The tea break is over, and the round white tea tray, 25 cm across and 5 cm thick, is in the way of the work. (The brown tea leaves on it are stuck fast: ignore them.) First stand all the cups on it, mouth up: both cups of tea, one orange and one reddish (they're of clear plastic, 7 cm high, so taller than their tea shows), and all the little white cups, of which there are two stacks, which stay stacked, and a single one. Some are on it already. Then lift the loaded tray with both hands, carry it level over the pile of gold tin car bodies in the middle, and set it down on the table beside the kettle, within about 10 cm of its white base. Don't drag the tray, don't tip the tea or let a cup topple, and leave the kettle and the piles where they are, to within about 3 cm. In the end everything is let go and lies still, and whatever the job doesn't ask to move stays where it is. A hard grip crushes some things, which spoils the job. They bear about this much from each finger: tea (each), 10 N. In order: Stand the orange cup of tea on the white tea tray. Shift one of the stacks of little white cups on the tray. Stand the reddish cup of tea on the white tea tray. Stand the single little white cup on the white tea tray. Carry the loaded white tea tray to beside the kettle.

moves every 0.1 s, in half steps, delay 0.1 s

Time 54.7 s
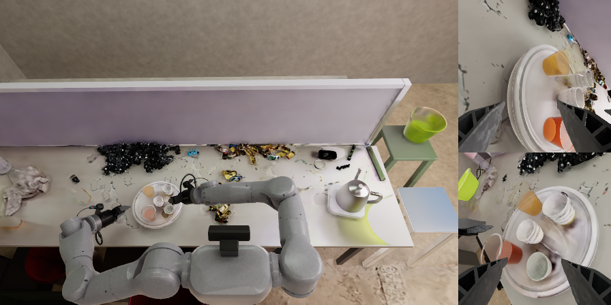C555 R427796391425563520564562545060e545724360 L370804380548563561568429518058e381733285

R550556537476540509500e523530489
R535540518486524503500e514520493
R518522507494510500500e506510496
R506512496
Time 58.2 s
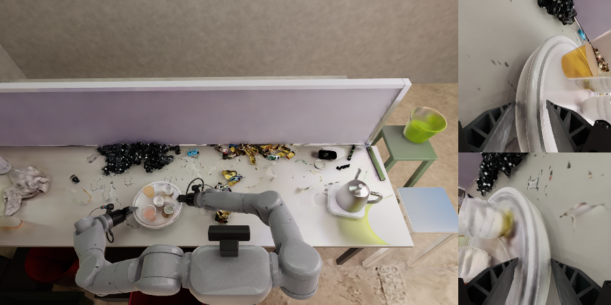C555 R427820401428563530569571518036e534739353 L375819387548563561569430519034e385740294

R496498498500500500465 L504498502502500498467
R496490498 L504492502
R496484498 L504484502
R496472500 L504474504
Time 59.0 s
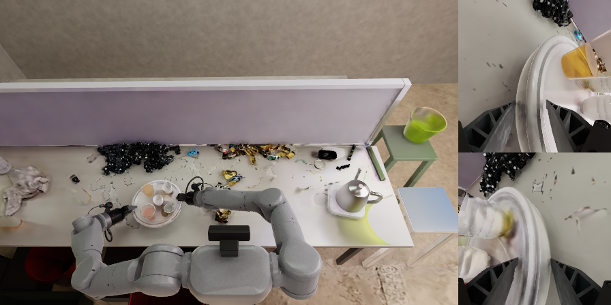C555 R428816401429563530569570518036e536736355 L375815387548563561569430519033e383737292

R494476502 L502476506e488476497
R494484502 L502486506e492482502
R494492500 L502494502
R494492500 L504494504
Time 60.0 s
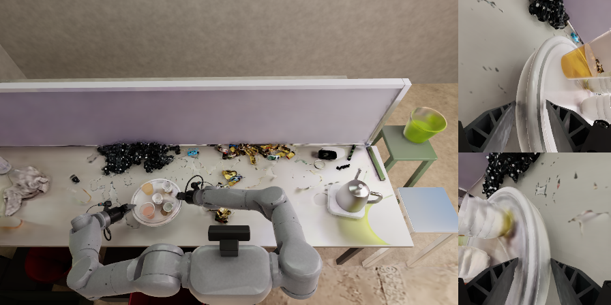C555 R428813401428563530569570518035e537735356 L375812387548563561569430518033e382734291

R496496498
R496496498
R496496498
R496496500
R496496500
R494496498
R494496498
R496496500
R498484498 L504488502
R500472498 L508476502
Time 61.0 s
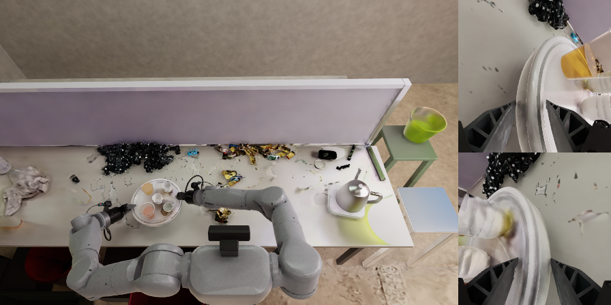C555 R428813401429563530569570518035e538734356 L375811387548563561569429518033e381734291

R502466498 L508470502
R510472497 L516476501
R516478495500500502490 L522482501500504500490
R520480493 L526484499e488470495
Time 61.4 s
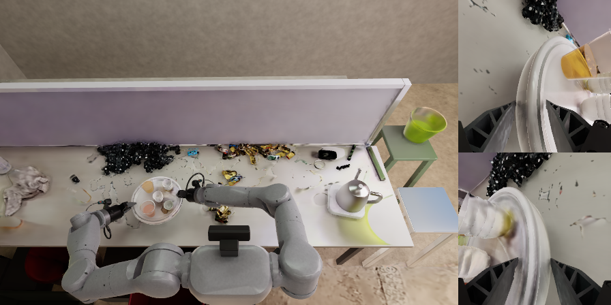C555 R430808401429563530569570518035e542732357 L377806388548562561569429518033e380730289

R520478495500502502490 L526482501e488466497
R520480495 L526484499498504500490
R520480493498502502490 L526484499
R512484497 L520488499
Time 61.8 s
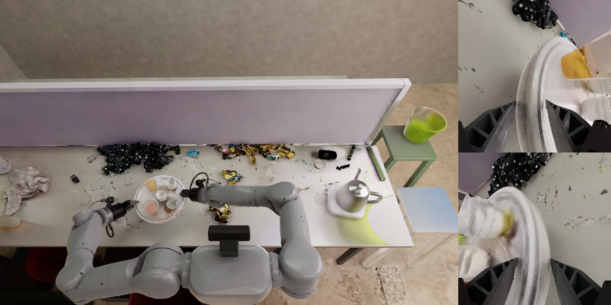C555 R435804400429563531569570516035e547730358 L382803388549562561569429517033e378725288

R514488497 L522494501500504500490
R520490497500502500490 L528496501
R524490497 L532496502500504500490e496484502
R526492495500502502490 L532496500498506500490e496482504
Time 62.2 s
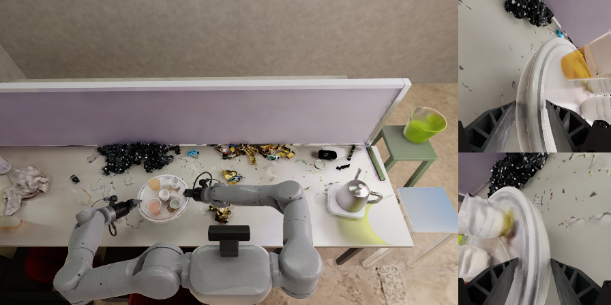C555 R440803400430563532570570515035e553728358 L386801389550562561569429516033e378723287

R526494493 L534498498498506500490
R526494495502502500490 L534500498
R526494495 L534498500498504500490
R518494495 L526500497
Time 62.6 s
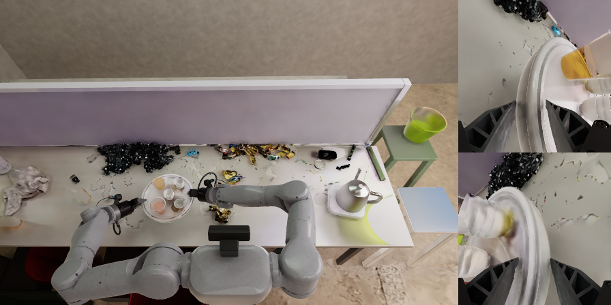C555 R445802400430563534570570513035e557727358 L391800389551562559569429515033e377721287

R518496495500502502490 L526500497500504500490
R522496493 L530500500500504500490
R528498493 L536502500
R528496495500502500490 L536502500498504498490
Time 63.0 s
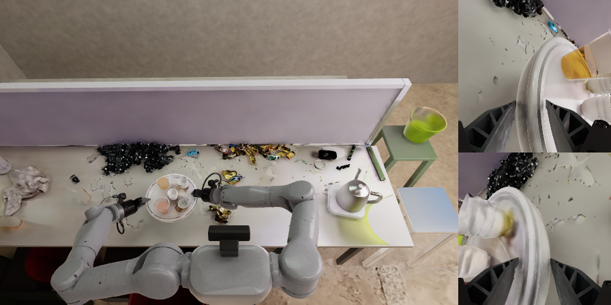C555 R450801399431563535570570512035e562726357 L396800390552563558570430513033e377721286

R526496493 L534500500498506498490
R526496493 L534500500
R526498495502502502490 L536500500500504500490
R518498495 L526500499
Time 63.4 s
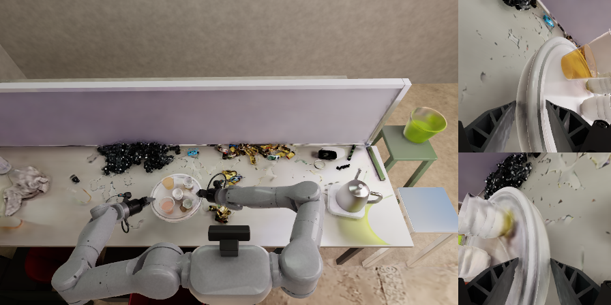C555 R456801399431563536570570511035e567725356 L402800390553563557570430512033e377722287

R518498493 L526500497
R522498493500502500490 L532502498498504498490
R526496493 L534500500
R528496493 L536500500500506500490
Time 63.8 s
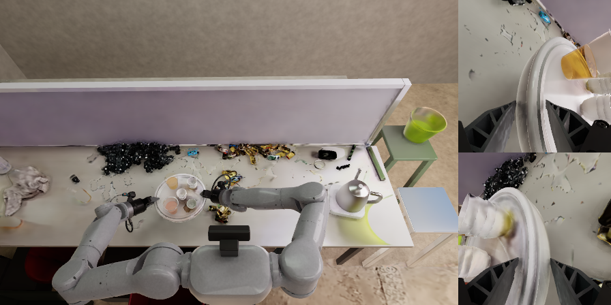C555 R461801398432563538570570510035e571725354 L407800391554563556570430511033e378723286

R528498495500502502490 L536500500
R526498493 L536500500
R526498495 L536500500498504498490
R518498495500500500490 L528500497
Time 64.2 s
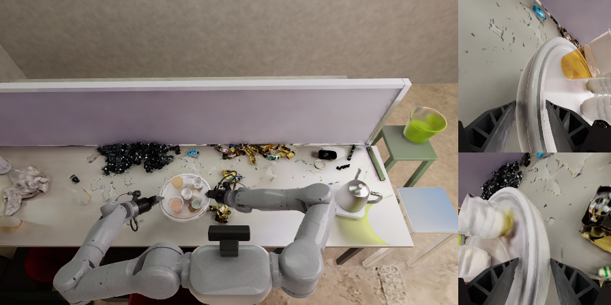C555 R467801398433563539571570508035e576723353 L413800391555563555571430509033e378724287

R518496495500502500490 L528500499
R524498493 L532500500500504498490
R528498493500502502490 L536500500
R528498493 L536498500500506500490
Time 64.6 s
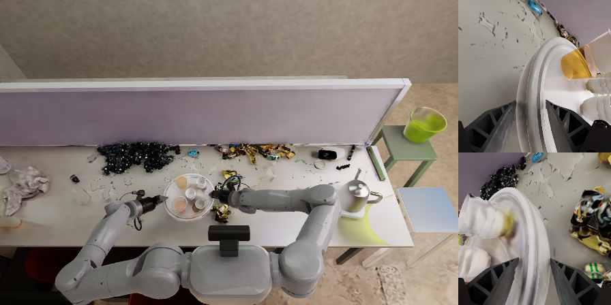C555 R472801397434563540571570507035e580722351 L417800392556563554571430508032e378725287

R528498495500502500490 L536498500
R528498495 L536498500
R528498495502502500490 L538500498498504498490
R520498495 L528500497
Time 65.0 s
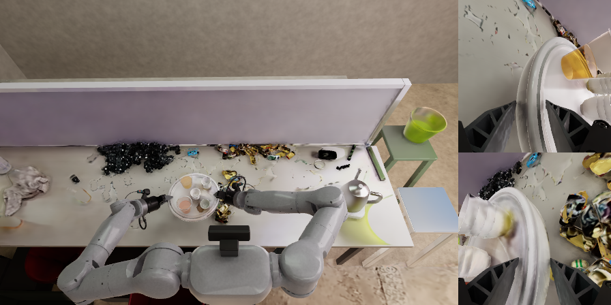C555 R478800397434563542571570505034e585721348 L424799393557563553571430507032e379728288

R518498495 L528500499500504498490
R522498495500502502490 L532500500
R528498493 L536500500500506500490
R528498493 L538500500
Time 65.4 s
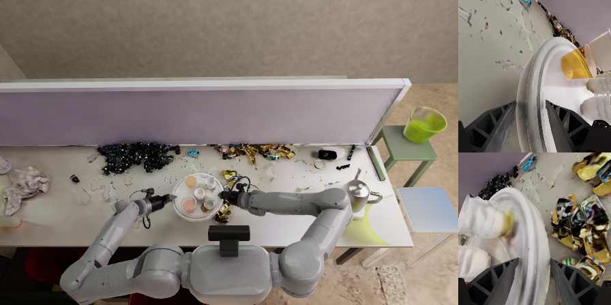C555 R482800397435563543571570504034e588720346 L428799393558563552571430505032e380730288

R528498493500502500490 L538500498
R526498493 L536500498498504498490
R526498493500502500490 L536500498
R518498495 L528498499
